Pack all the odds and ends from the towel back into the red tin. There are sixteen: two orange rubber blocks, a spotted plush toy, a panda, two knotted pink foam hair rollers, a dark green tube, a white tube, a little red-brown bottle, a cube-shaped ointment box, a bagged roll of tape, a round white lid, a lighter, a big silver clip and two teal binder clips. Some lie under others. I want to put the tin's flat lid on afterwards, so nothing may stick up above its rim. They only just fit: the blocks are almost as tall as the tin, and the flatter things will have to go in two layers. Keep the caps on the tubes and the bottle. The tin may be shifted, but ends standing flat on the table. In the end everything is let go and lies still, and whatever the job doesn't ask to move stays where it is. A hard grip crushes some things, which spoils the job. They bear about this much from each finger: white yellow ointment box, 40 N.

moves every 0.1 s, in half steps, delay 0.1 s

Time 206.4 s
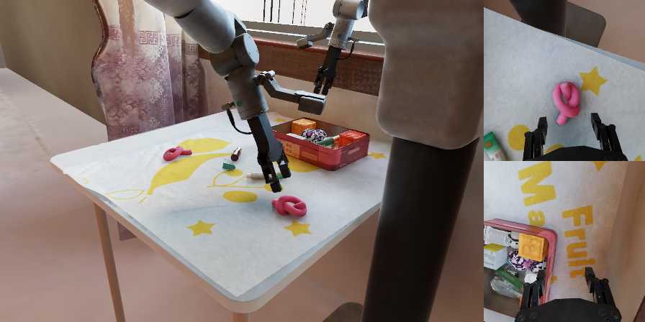C525 R563569531474596491559524577056e645484498 L521586404537592484463499407061e467479354

L523540489
L515528492
L510522495
L509522497e503522499
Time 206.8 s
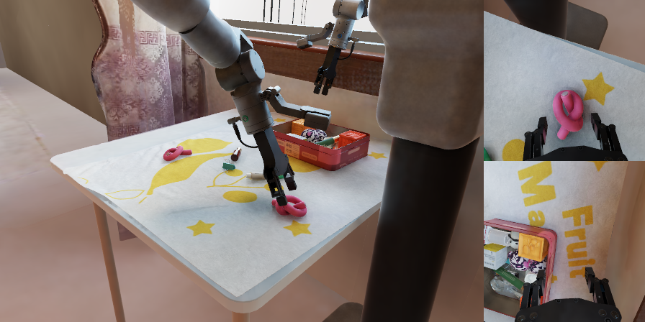C525 R563569531474596491559524577056e645484498 L524593403537591484462499407061e468483357

L510520495e503522497
L510514495
L507512498
L506514500
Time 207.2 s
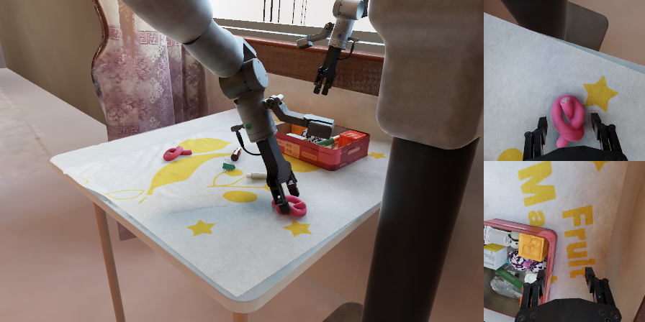C525 R563569531474596491559524577056e645484498 L526596402537591484462499408061e468486357

L507514498
L505512497
L505508497500500500492
L503504499500500500492
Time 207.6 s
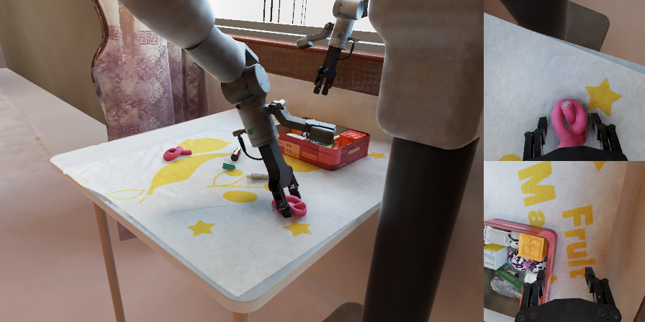C525 R563569531474596491559524577056e645484498 L526599402537591484462499407060e468487358

L503502499500500500484
L502500501500500500484
L502500501500500500484
L502500501500500500484
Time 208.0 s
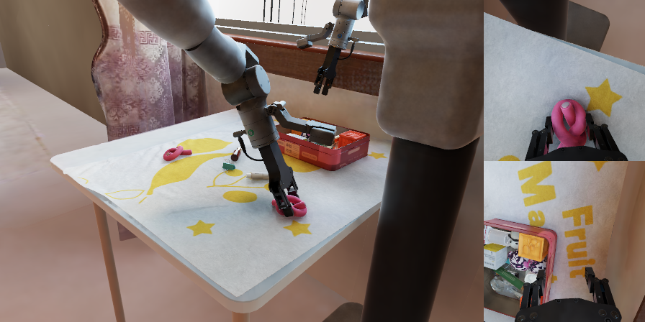C525 R563569531474596491559524577056e645484498 L527599402537591484462499407042e468487358

L502500501500500500484
L502500501500500500484
L503500499500500500492
L503500499501500498492
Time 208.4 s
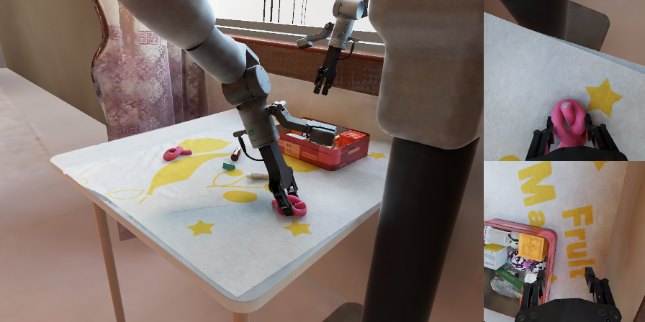C525 R563569531474596491559524577056e645484498 L527599402537591484462499407039e468487358

L502476501501500498492
L500452500
L505426516502492501490
L510410527501488503490
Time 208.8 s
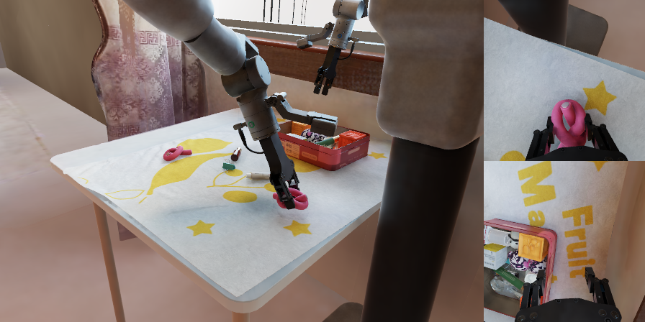C525 R563569531474596491559524577056e645484498 L527591402538591484465499406039e468484357

L520436547502490501490
L530468562504492501490
L534484564502492501490
L534490564500492500490
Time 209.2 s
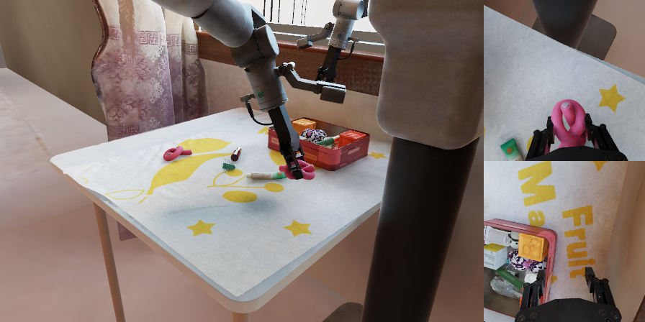C525 R563569531474596491559524577056e645484498 L532582411538591488471499404039e468481360

L533496566502490501490
L535500566502490501490
L536500564500492500490
L535500566500492500490
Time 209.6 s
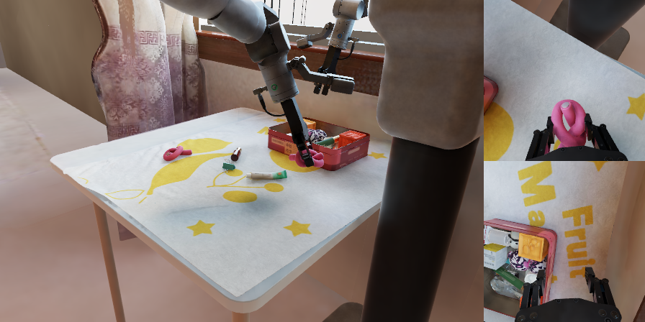C525 R563569531474596491559524577056e645484498 L539581424539592490478499402039e470484372

L536500564501492498490e520528549
L536500564501492498490e522528547
L538500565500490500490
L538498565500490500490
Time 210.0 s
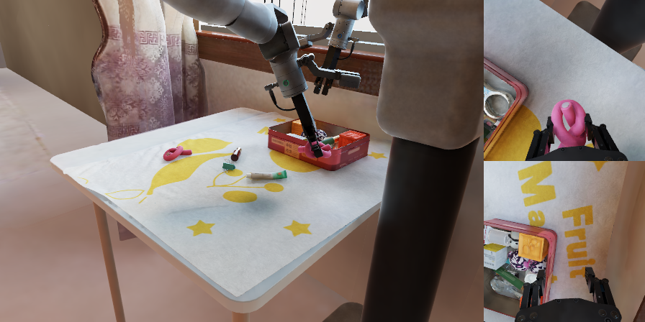C525 R563569531474596491559524577056e645484498 L546581437539592493484499401039e475489383

L538498565501490498490
L535500566503490499490
L535500566502492501490
L536500564500492500490
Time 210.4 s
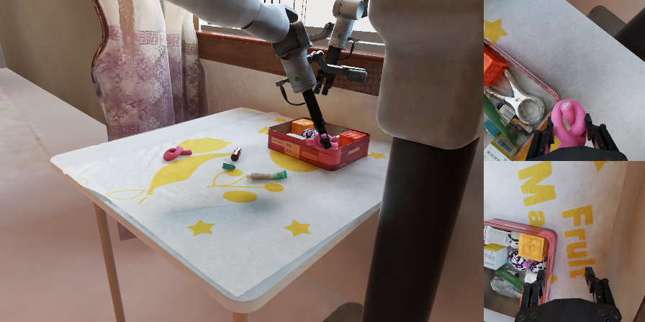C525 R563569531474596491559524577056e645484498 L553581450540592496491500400039e481492393

L536498564499490497490
L532500557499490497490
L522500537
L518500529500496500490
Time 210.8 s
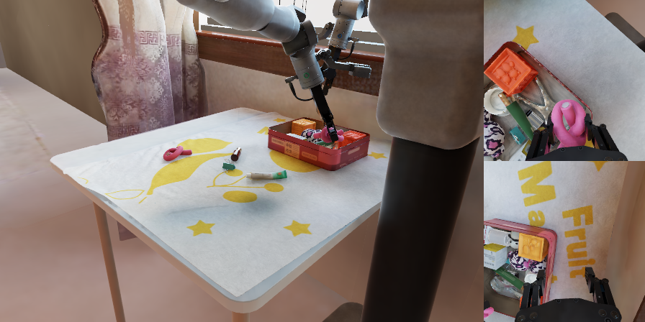C525 R563569531474596491559524577056e645484498 L560581462541591498497499400039e488494402

L517500531500494500490
L517498531
L513498525
L513498519501498498490e515514507
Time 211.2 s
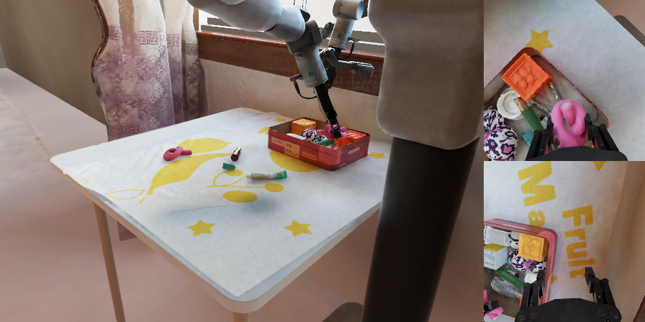C525 R563569531474596491559524577056e645484498 L563581468540591500500499400039e492495405

L510500514e511516504
L509500511498496499490
L508500513
L508498513
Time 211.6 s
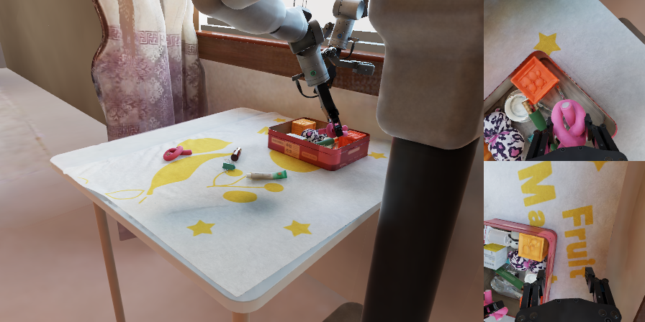C525 R563569531474596491559524577056e645484498 L565581471541591500502499400039e495497407

L508498513501498498490
L506498508
hold
hold
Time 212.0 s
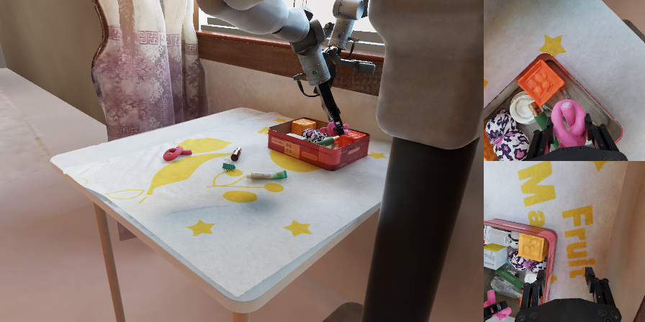C525 R563569531474596491559524577056e645484498 L566581473541591501503499400039e496497408

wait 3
L501516498
L501530496
L500532494
L503526497
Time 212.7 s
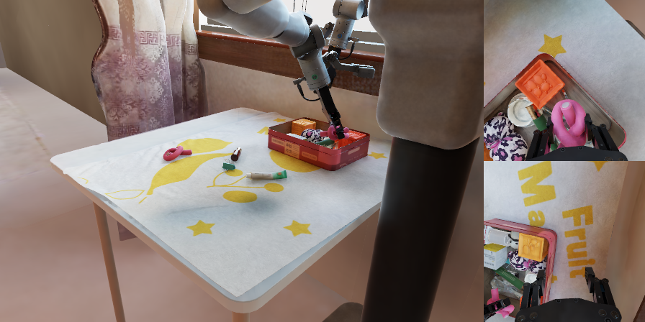C525 R563569531474596491559524577056e645484498 L566584473542591501503500400039e497499408

L504520499
L504518499
L503512499
L500512500
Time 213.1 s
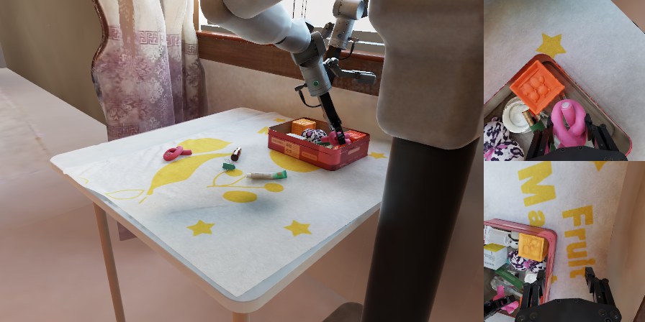C525 R563569531474596491559524577056e645484498 L567588472542591501503499400039e498501408

L499514502e508518496
L501516503e509520497
L504508499498500499516
L500504500500500500516
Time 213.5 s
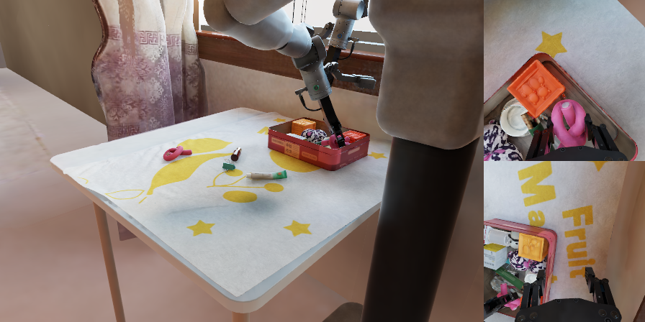C525 R563569531474596491559524577056e645484498 L568590473541591501503499400041e500504408

L498502499500500500511
hold
hold
hold
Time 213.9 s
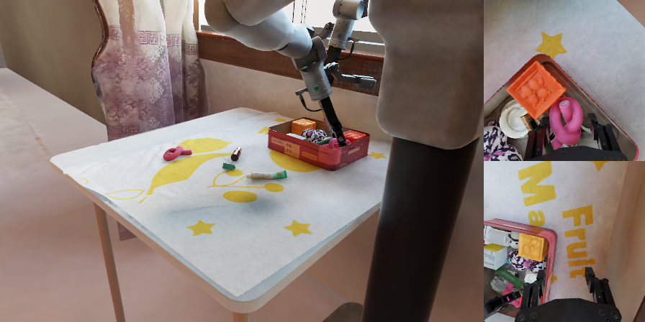C525 R563569531474596491559524577056e645484498 L568590473542591501503499400053e500504408

L498480499
L498458499
L472452501501488504515
L445460501498476508515
L445470501498478506510
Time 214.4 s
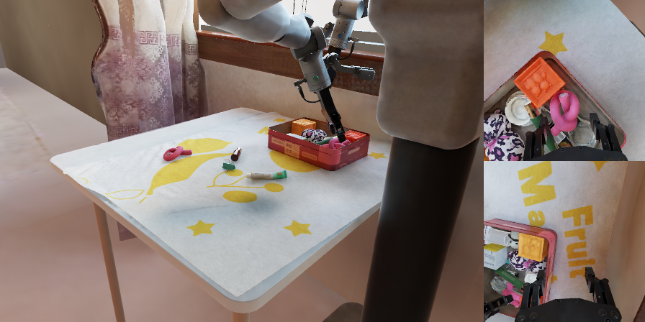C525 R563569531474596491559524577056e645484498 L564584472540592502509498400062e496501406

L443482500499478504500
L434494497498476506500
L429498498498476506500
L432496497498476506500
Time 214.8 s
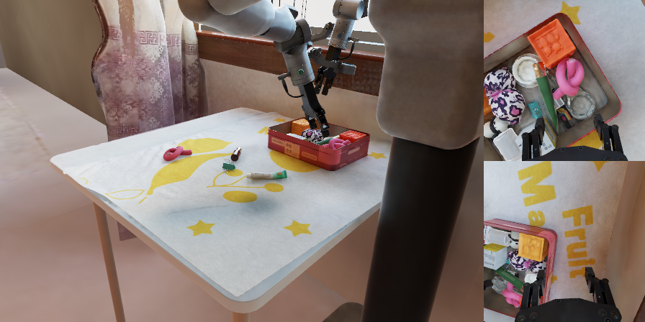C525 R563569531474596491559524577056e645484498 L551581472535593507526497404068e489499401

L429496498498474506500
L431498498499474504500
L431498498499474504500
L430500496499474504500
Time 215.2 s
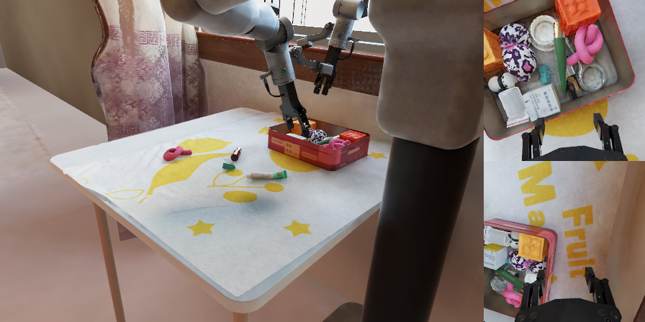C525 R563569531474596491559524577056e645484498 L536581472530595512544497410068e484499394

L432500497499476502500
L432500495499474502500
L430500496501472503500
L432500497501474503500
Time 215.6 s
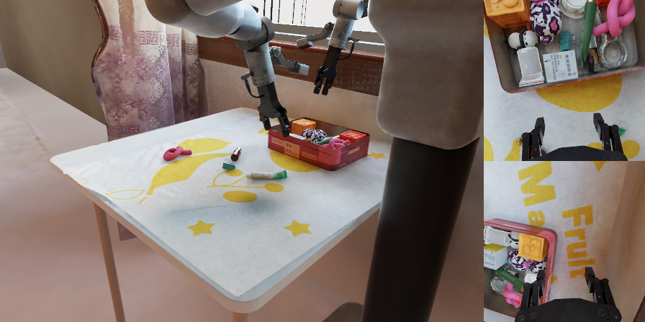C525 R563569531474596491559524577056e645484498 L522581471525595517560498420068e480499388

L432500495499474502500
L430500496500474500500
L429502498502474501500
L427502497502474501500
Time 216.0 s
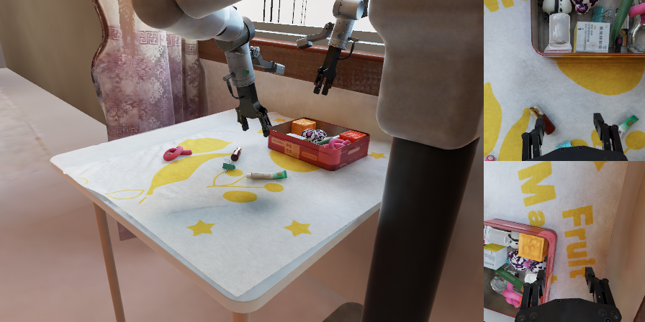C525 R563569531474596491559524577056e645484498 L508581471521595522574499433068e477500382

L428502495502472501500
L428500495502472501500
L432500495502474501500
L428500495502474501500
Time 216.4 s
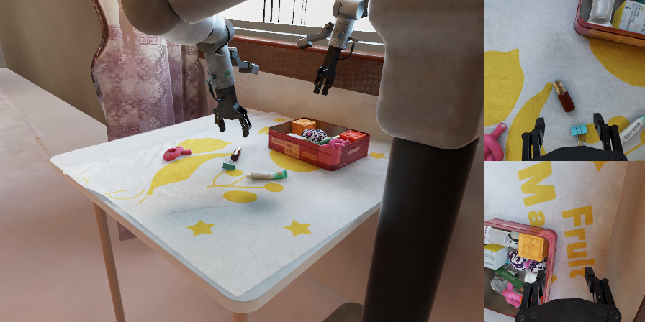C525 R563569531474596491559524577056e645484498 L493581470515595527585501448068e476502376

L430502496503474499500
L428502495504474499500
L428502495504472499500
L428502495503472499500
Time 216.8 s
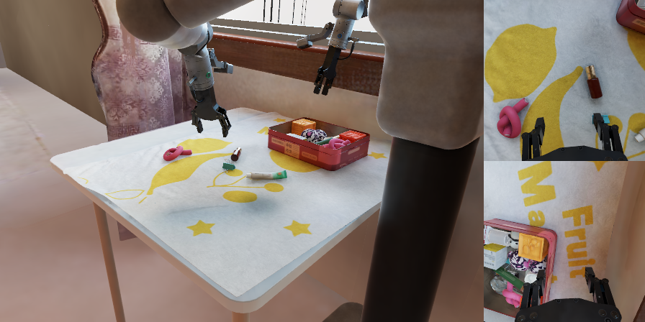C525 R563569531474596491559524577056e645484498 L479581470510594532594502465068e475503372

L430504496503474497500e497498491
L428504495505474497500e495496490
L430502496504476499500
L456500498503486499500
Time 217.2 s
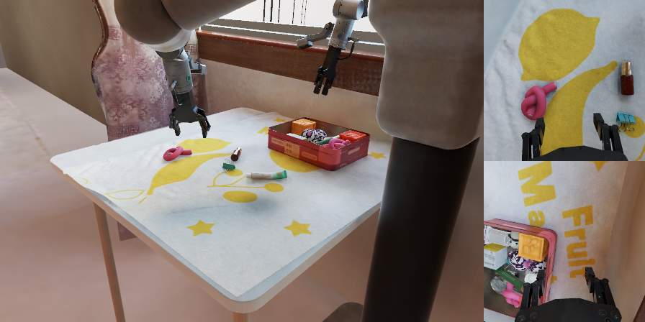C525 R563569531474596491559524577056e645484498 L464582469505593536599501483068e475504370

L467508498503488499500
L469510498503488499500
L472512497503488499500
L477508499503490499500
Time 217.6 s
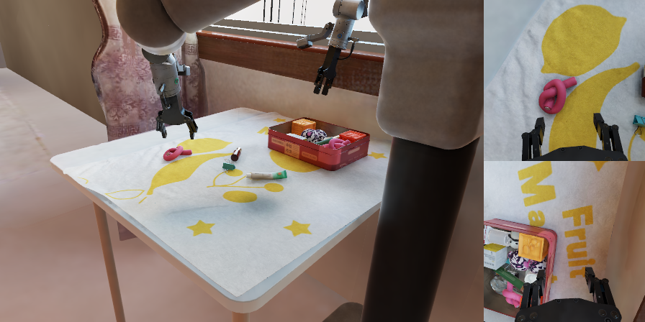C525 R563569531474596491559524577056e645484498 L457583468502592538600501492068e475505369

L483508501503492499500
L487506502503494499500
L489506501503494499500e497492501
L487504500e497490503
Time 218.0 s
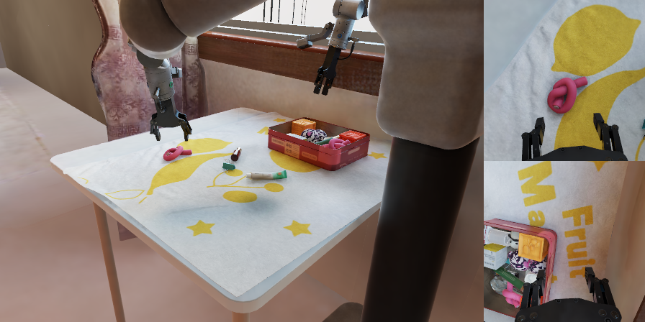C525 R563569531474596491559524577056e645484498 L453585468502592540600499498068e475506369

L480502496499496502500
L484502499500494500500
L491502501
hold
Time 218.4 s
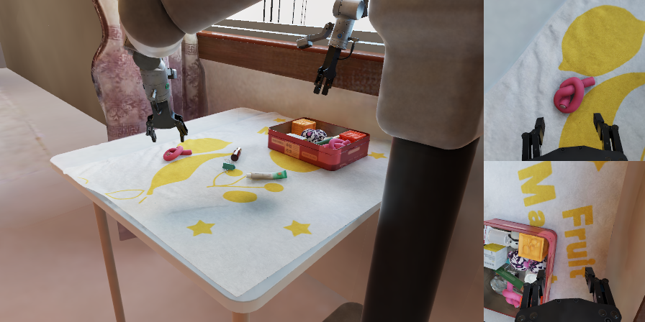C525 R563569531474596491559524577056e645484498 L450586468500591540600500501068e475505369

hold
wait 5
L503522509
L503540518
L504546514
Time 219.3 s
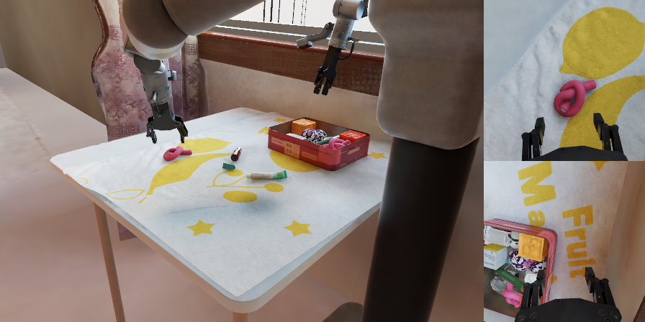C525 R563569531474596491559524577056e645484498 L451588470500591541600499501068e476506371

L499532508
L500524506
L500522506
L500522506
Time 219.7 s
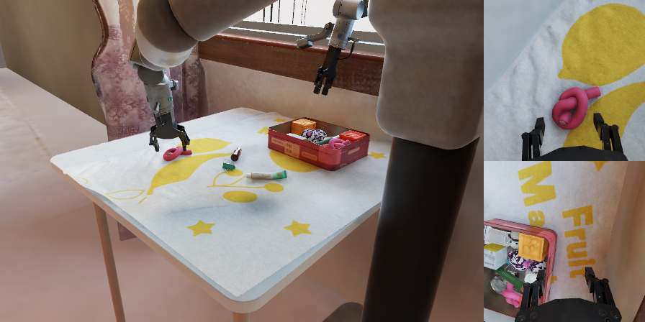C525 R563569531474596491559524577056e645484498 L451594472500591541600499501068e478508376

L499518504
L499516504
L501514504
L501514503
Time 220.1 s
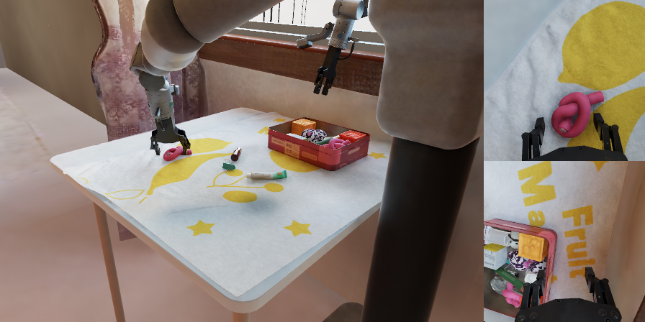C525 R563569531474596491559524577056e645484498 L451598474500591541600499501068e480509379

L499514502
L500510500499498502492
L500506500499498502492
L502502501498500499484
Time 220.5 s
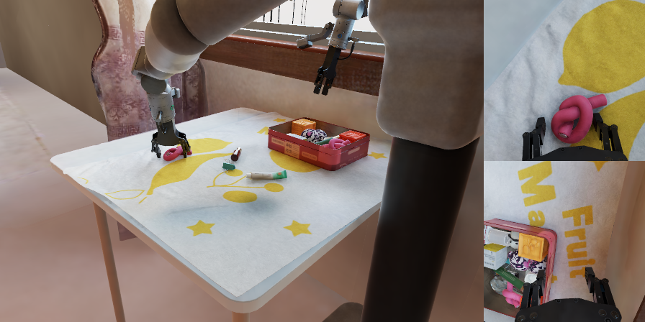C525 R563569531474596491559524577056e645484498 L451599475499591541600500502064e481510380

L501502498498500499484
L499504496498500499484
L499504496500500500484
L499504496500500500484
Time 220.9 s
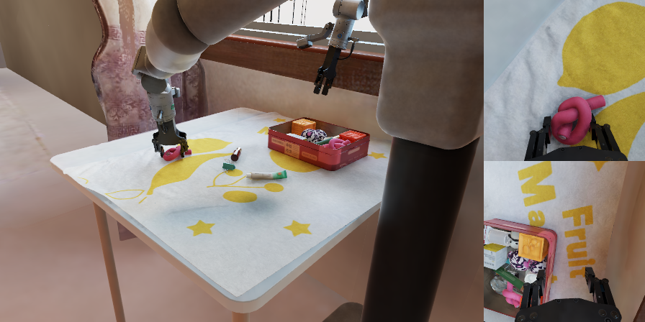C525 R563569531474596491559524577056e645484498 L451599475500591541600499502048e481510381

L499504496498500499484
L499504496497500501492
L500504494497500501492
L502504494498500499492
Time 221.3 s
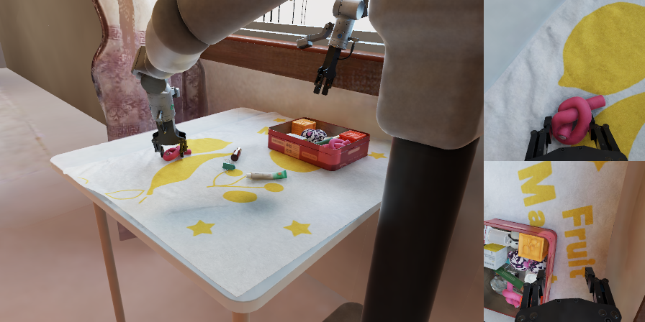C525 R563569531474596491559524577056e645484498 L451599475500591541600499502046e481510381

L499504496
L499504496
L499504496
L499504496
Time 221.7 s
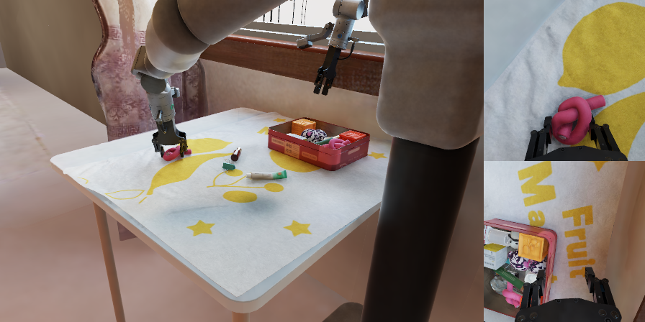C525 R563569531474596491559524577056e645484498 L451599475500591541600499502046e481509381

L499478496497504501490
L500450494497508501490
L516418501499520504490
L537406504496530505490
L558434504497528503490
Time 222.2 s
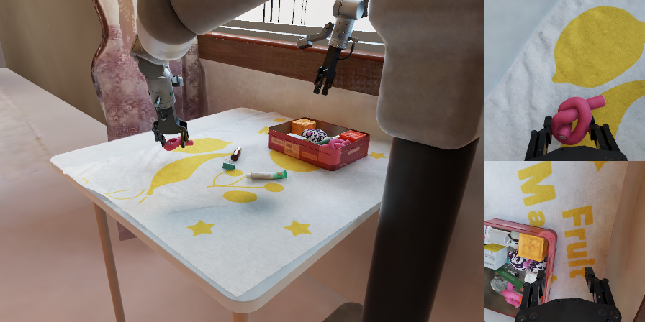C525 R563569531474596491559524577056e645484498 L454589474503592538600499493046e478505378

L563468502497522501490
L570488498497522501490
L546490500499516502490
L549494499499516502490
